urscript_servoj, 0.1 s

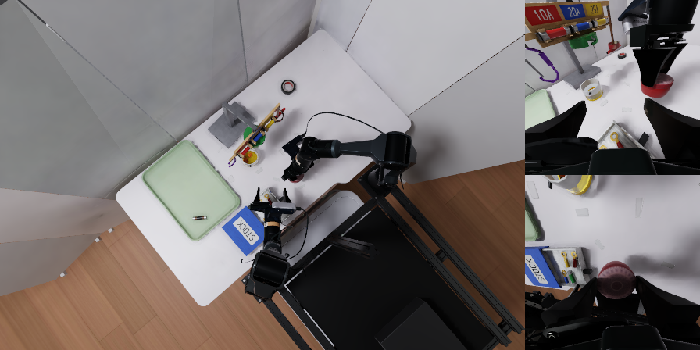R joints 38 100 -62 13 53 34, 225 -67 106, -10 22 -97, -5 -98 -21, 63. L joints -58 105 -12 -19 -68 11, 232 51 115, 71 -61 -35, -68 -72 -15, 95. Camera 179 144 1284, 10 -9 -99, -65 -76 0
servoj([0.6638, 1.7527, -1.0831, 0.2345, 0.9284, 0.5943]) # right
rq_move(95) # right
servoj([-1.0039, 1.8299, -0.2174, -0.3286, -1.1861, 0.1920]) # left
rq_move(12) # left

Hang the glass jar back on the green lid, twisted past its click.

servoj([0.7025, 1.7563, -1.0218, 0.0663, 0.8811, 0.7154]) # right
rq_move(198) # right
servoj([-0.7942, 1.9375, -0.2920, -0.1008, -1.1918, 0.1424]) # left
